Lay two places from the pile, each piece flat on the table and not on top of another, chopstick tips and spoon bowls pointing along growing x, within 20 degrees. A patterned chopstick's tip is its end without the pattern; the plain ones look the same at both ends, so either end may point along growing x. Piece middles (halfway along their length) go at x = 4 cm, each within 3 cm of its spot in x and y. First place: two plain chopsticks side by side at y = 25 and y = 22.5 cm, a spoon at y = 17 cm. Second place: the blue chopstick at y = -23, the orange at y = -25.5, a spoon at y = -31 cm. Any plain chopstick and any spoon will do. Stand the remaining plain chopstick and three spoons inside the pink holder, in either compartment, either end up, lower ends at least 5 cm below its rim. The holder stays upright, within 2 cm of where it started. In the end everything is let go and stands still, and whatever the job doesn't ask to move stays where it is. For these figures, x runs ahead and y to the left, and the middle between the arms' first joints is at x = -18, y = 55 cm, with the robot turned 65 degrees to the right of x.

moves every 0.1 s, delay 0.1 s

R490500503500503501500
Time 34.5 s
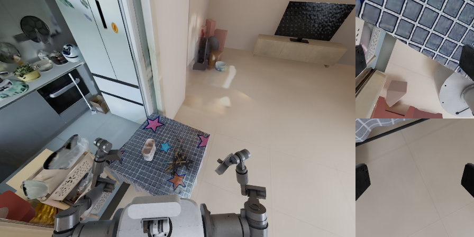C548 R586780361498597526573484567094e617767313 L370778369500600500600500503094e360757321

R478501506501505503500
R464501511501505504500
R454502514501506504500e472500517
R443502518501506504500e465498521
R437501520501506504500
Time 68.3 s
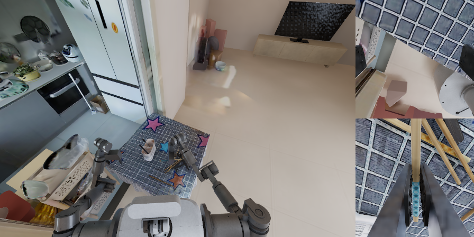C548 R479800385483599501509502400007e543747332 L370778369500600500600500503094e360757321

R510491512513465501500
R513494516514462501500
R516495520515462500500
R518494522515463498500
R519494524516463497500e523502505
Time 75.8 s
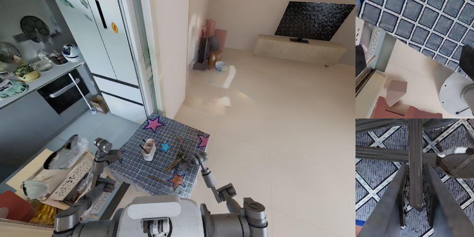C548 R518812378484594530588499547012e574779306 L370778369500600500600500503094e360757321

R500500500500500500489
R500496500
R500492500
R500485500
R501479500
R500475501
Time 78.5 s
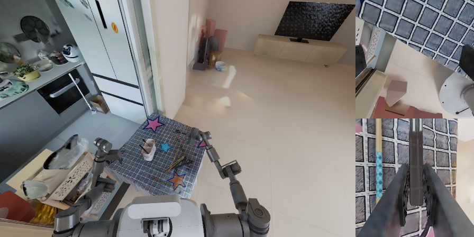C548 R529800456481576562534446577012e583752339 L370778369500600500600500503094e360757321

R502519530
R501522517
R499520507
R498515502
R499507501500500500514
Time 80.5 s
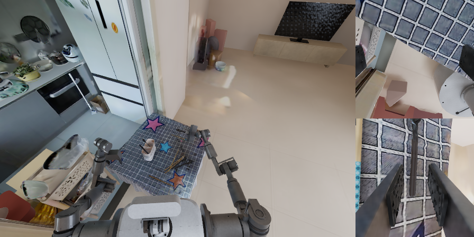C548 R525797456481578559526446580023e576748341 L370778369500600500600500503094e360757321

R464490443491488491500e481510491
R461495441490488492500
R461497441490487493490
R461498441490486493490
R461499442490485493500
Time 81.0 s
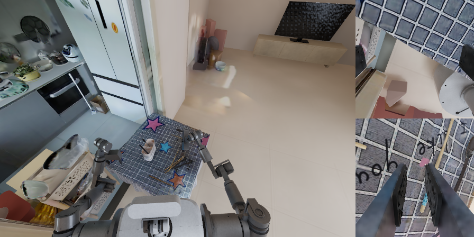C548 R508794427482589542502457590016e569751338 L370778369500600500600500503094e360757321

R460499442490485494500e468500494
R460499442489484494500e466500493
R459501440488484495500
R460500442488483496500
R460501442488481497500
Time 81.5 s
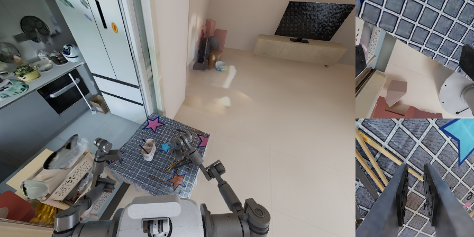C548 R489795395484597518470478593014e554750335 L370778369500600500600500503094e360757321

R465502449488481498500
R470503456488482498500
R479506469489485499500
R484508479491487500500
R493505491496493500500
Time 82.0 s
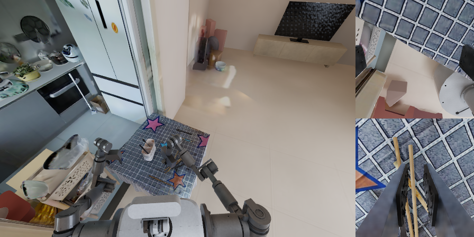C548 R474798371487599491440500580014e542746333 L370778369500600500600500503094e360757321

R498501498
hold
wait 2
R498508499
R497516498
R496523496
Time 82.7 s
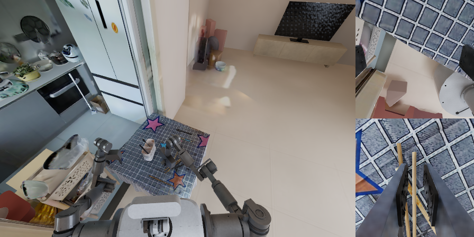C548 R473800370487599490438500579014e541745332 L370778369500600500600500503094e360757321

R496527496
R497524497
R497520498
R498515498
R498510498
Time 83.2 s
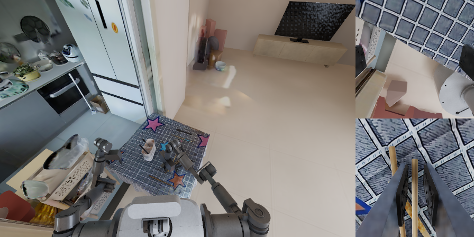C548 R472812369487599490438500579014e540749329 L370778369500600500600500503094e360757321

R499505499
R499503500
R500502500
R501500499
R501500499500500500486
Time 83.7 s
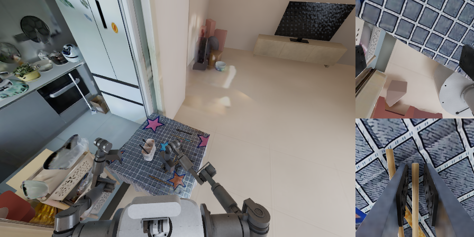C548 R471814369487599490438500579014e540750328 L370778369500600500600500503094e360757321

R500500499500500500486
hold
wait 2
R500496501
R500492500
R500486500
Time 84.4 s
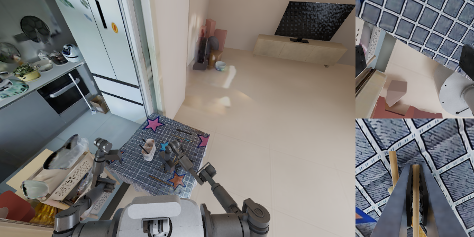C548 R471813368487599490438500578005e540750328 L370778369500600500600500503094e360757321

R500480500
R500475500
R500473501
R500484501
R500495500
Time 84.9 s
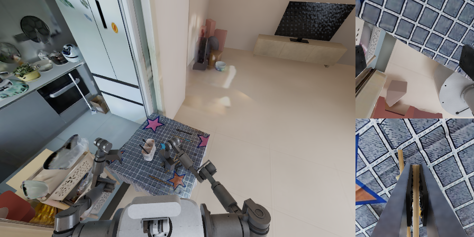C548 R472802369487599490438500578005e540747331 L370778369500600500600500503094e360757321

hold
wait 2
R499489501
R499478502500501501496
R494464506501503504496
R490455509502506506496
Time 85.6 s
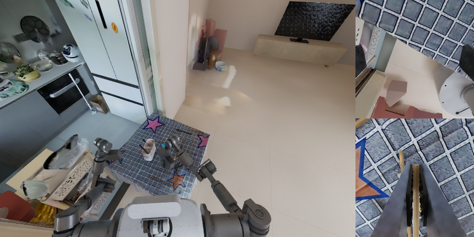C548 R470793369485598490440498580005e539743333 L370778369500600500600500503094e360757321

R480448516503510511496
R472444521504512515496
R466444524504514517496
R463446525504515519496
R463446526503514520496
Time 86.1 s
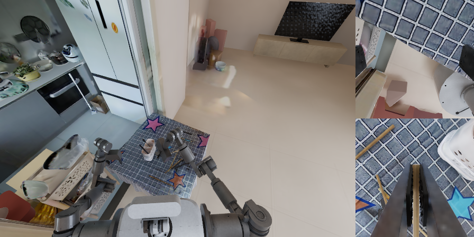C548 R457768378461592501460483590005e537737336 L370778369500600500600500503094e360757321

R463446526501514521496
R463445525500515523496
R464445524499515524496
R466444525498514527496
R466444525497514530496
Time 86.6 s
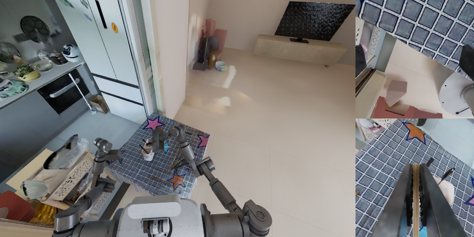C548 R437739391429568516496474596005e533735334 L370778369500600500600500503094e360757321

R466450525494514535496e496518485
R465455524492513539496e495525479
R463493517493508531496
R460527509494504523496
R473552501496502511496
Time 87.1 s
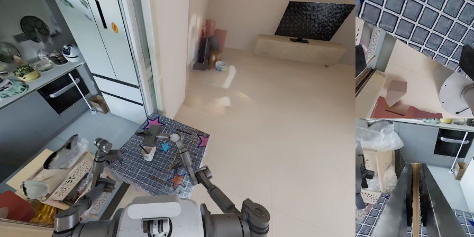C548 R417722402406520527527494596005e530745324 L370778369500600500600500503094e360757321

R489563498498501503496
R499558497e514522490
R504549497e518520495
R506536500
R504525499
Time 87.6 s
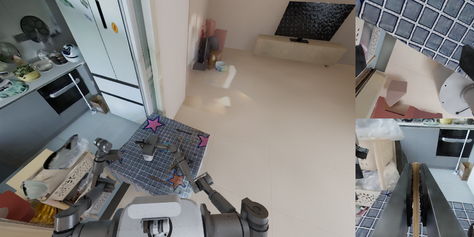C548 R413751401405515528528498596005e532756316 L370778369500600500600500503094e360757321

R502513500500500500518
R501504500500500500518e505502502
R500500500500500500507e504501503
hold
hold
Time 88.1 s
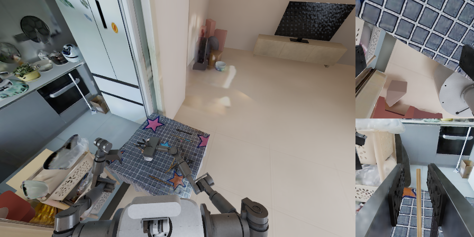C548 R414755400405515528528498596022e534757316 L370778369500600500600500503094e360757321

hold
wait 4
R508505495502497492500
R516511491503494484500
R528518489505492480500
R536522484505490479500
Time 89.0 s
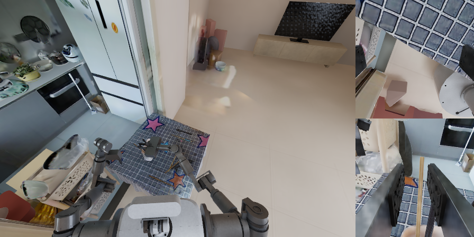C548 R418758398407528523521491597022e539757320 L370778369500600500600500503094e360757321

R545529480504488478500e538498523
R550532477504486478500e539497522
R554533476503485479500
R554533475502484481500
R554534475502483482500
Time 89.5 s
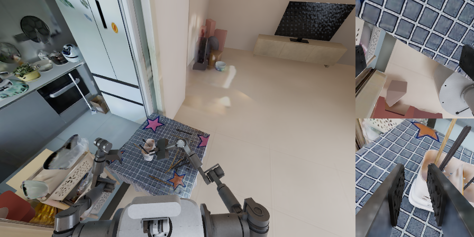C548 R443773386421561504491481598022e555755331 L370778369500600500600500503094e360757321

R553533474501482482500
R552533474499481483500
R551533475498479484500e507493507
R543529478497480486500e498491507
R534525479496481487500
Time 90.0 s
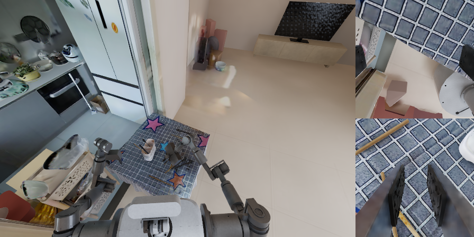C548 R471791374446582481452489587022e563752336 L370778369500600500600500503094e360757321

R520522484496484490500
R509518489497488493500
R503509494498494497500
R500502499
hold
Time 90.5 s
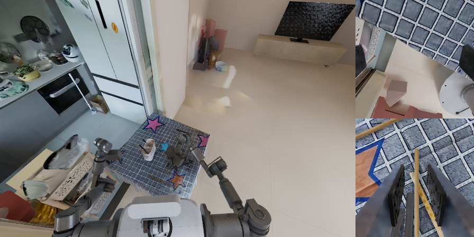C548 R479800368463587467434501575022e559747339 L370778369500600500600500503094e360757321

hold
hold
R497507497
R493515495
R490521492
R490524491
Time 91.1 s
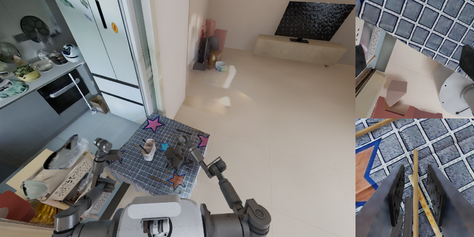C548 R477803367463587467434500575022e558748338 L370778369500600500600500503094e360757321

R491521491
R492518492
R494513495e491508491
R496509497e492506492
R497505498
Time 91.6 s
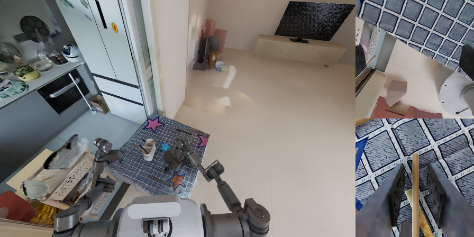C548 R474812364463587467433500575022e555752334 L370778369500600500600500503094e360757321

R498503498
R499501499500500500479
R500501499500500500479
hold
hold
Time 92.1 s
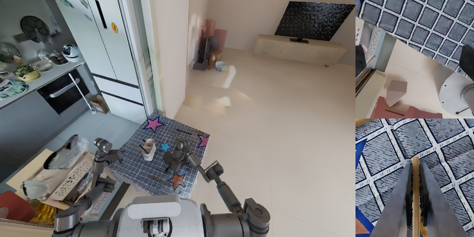C548 R473813363463587467433500575005e554753333 L370778369500600500600500503094e360757321

hold
R498498503
R496496506
R495486505
R496476503
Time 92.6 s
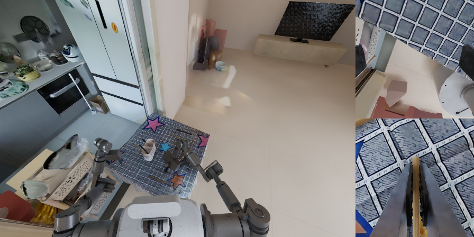C548 R472812364463587466433501575005e553751334 L370778369500600500600500503094e360757321

R498472502
R500472501
R500484501
R500495501
hold
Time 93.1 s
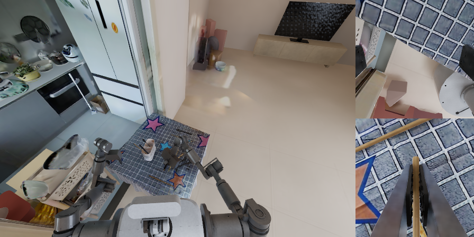C548 R471801365463587467433500574005e552748336 L370778369500600500600500503094e360757321

Re497502497
R495495500501514497496
R489490499502527494496
R479494498503535494496
R471499498503540495496
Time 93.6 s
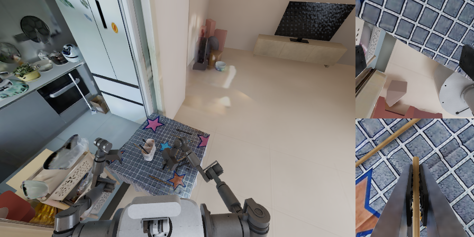C548 R468799365461590479457502590005e551753331 L370778369500600500600500503094e360757321

R463502496502542499496
R458503496502542502496
R456511495502537504496e477516469
R455518494502532505496e478512471
R471526497501516503496
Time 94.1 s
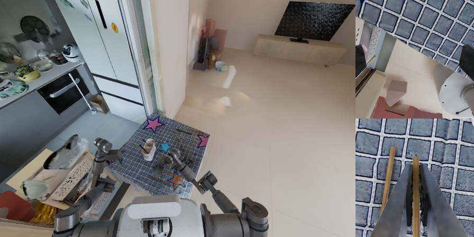C548 R447802362457589514530500595005e543763316 L370778369500600500600500503094e360757321

R485531497
R497526501
R500518500e507502502
R501508501501501500514e506500505
R502502503501501499513
